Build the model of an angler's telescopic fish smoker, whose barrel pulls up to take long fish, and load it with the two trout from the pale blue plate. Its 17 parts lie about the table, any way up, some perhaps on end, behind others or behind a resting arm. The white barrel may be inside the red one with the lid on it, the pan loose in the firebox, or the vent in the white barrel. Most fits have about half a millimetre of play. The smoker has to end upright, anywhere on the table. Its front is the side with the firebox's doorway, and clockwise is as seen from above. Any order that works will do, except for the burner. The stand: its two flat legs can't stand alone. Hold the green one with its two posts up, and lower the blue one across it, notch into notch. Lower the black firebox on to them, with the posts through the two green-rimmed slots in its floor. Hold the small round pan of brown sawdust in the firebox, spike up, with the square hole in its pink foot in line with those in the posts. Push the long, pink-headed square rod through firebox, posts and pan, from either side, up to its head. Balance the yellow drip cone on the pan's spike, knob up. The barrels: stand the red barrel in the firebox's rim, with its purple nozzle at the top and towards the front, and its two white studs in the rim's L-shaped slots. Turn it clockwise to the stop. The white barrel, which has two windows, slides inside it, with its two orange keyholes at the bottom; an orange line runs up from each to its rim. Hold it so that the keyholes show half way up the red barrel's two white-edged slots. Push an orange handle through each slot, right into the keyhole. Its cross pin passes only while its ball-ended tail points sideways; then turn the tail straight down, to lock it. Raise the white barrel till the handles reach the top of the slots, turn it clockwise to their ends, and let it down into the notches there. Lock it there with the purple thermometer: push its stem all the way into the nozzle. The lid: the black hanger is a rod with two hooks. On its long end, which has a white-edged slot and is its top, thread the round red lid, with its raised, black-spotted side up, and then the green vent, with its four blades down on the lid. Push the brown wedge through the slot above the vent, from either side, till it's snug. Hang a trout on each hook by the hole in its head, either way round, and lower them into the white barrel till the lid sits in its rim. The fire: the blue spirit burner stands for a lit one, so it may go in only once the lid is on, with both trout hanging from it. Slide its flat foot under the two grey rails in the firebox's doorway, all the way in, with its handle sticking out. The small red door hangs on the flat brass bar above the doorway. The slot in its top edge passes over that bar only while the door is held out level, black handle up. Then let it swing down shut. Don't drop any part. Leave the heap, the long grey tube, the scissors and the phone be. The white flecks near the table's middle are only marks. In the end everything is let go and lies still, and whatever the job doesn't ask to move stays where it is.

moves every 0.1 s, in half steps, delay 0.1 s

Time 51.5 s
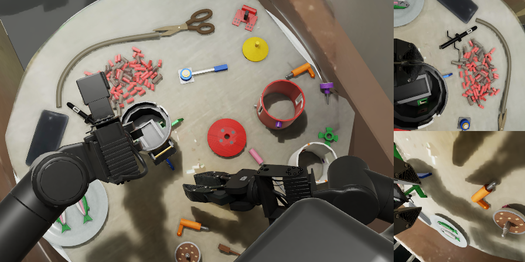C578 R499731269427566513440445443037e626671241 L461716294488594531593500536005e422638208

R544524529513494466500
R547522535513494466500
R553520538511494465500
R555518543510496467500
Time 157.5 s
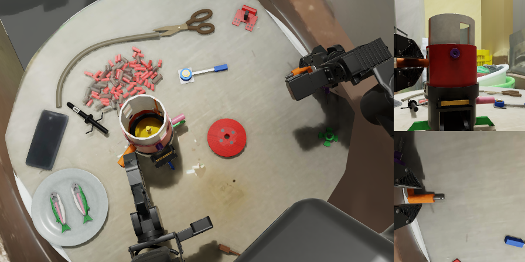C578 R568744341486595528458469585026e621675248 L466717284471502596499600498015e435667188

hold
R498512504
R497520505500496500500
R497518505
R497514505
R495514506
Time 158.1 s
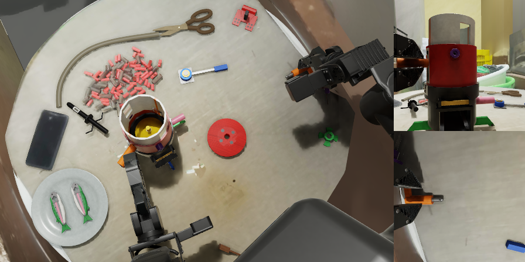C578 R568747342486595528456469584026e621675249 L466717284471502596499600498015e435667188

R496514504
R497512505
R497510505
R497508505
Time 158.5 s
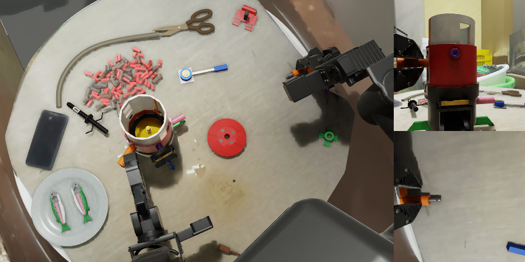C578 R567749342486595527456469584026e620676249 L466717284471502596499600498015e435667188

R497510505
R498506504500498500474
R499502502500498500474
R499502502500500500483
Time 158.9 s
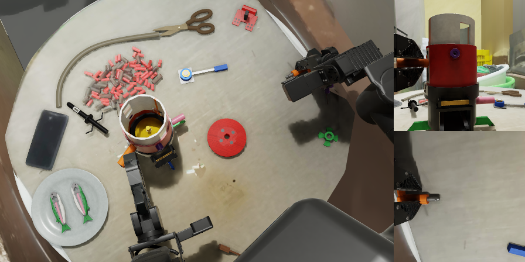C578 R567750343485595527456469584017e620676250 L466717284471502596499600498015e435667188

R499500502500500500484
R499500502500500500484
R499500502500500500484
R500500500
R500502500
R500500500
R500500500
R500488500
R500474500
R481464488506502496490
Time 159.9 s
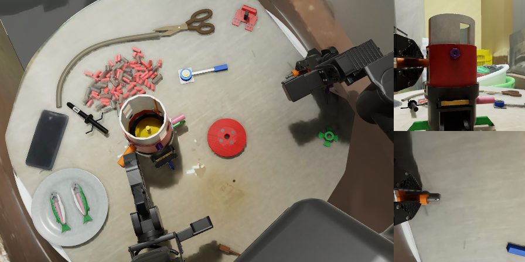C578 R567747343487595528456469584017e619676248 L466717284471502596499600498015e435667188

R463460475512504495490
R436472462509500496490
R430480465509496496490
R423482470508496497490
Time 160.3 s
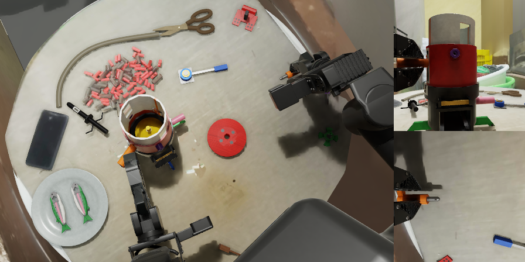C578 R558742338491593535455465582017e616678245 L466717284471502596499600498015e435667188

R428486466513498497490e480510495
R427488463517498497490e482508491
R437496460514496494490
R435494461509494496490
